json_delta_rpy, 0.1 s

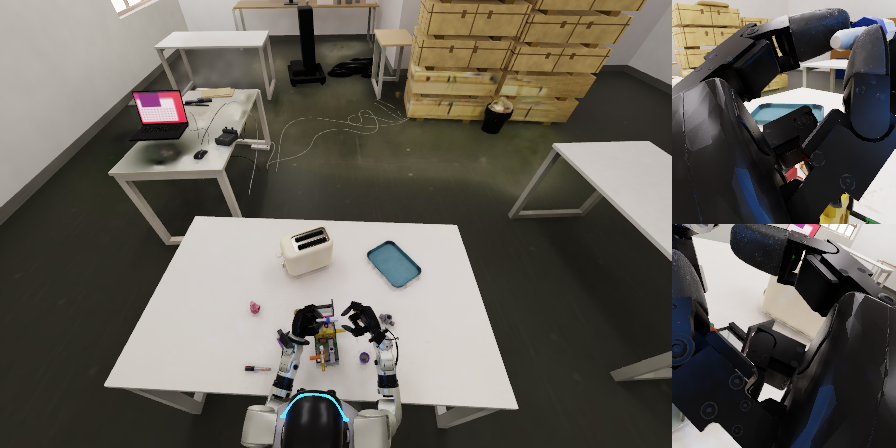R 294 -63 216, -17 98 10, 89 11 44, 26, tips 5 68 131, 3 102 127, -40 44 61. L 288 5 224, -16 -82 54, -92 -9 -39, 8, tips -1 -80 128, 0 -91 130, -41 -42 56. Camera -64 -54 1088, 67 3 -74, 4 -100 0

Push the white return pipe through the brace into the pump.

{"right": {"position": {"x": 0.7, "y": -0.7, "z": 0.9}, "rotation": {"roll": 0.3, "pitch": 0.2, "yaw": 0.2}, "grip": 0.35}, "left": {"position": {"x": -0.1, "y": -0.8, "z": -1.5}, "rotation": {"roll": 0.4, "pitch": 1.0, "yaw": 0.8}, "grip": 0.00}}
